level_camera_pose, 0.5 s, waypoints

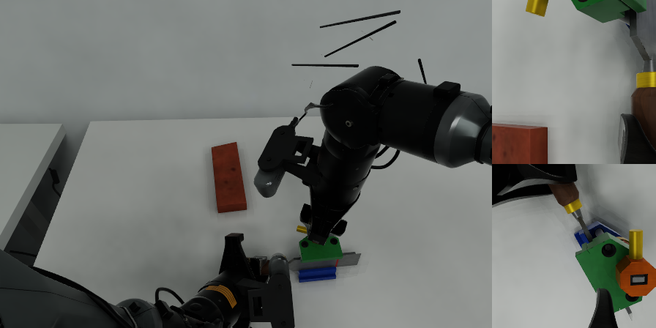R 84 436 292, -9 99 9, 40 -4 92, 47. L -4 541 269, 40 63 67, 6 71 -70, 21. Camera 580, -4 74 67, 100 5 0
R521609323491599509540496592047 L499635317540563567506571430021

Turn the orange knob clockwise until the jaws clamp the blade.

R521620324500600500536500593046 L499635317540563567506571430000
